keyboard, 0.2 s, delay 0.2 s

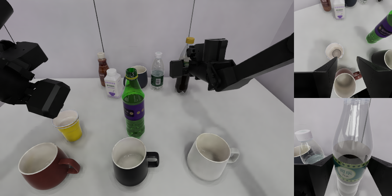R 161 266 558, -23 25 94, 97 1 23, 57. L -220 215 247, 18 85 49, 94 -1 -34, 39. Camera 404, 0 63 78, 100 0 0

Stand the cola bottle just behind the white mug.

R> r14 s1 x12
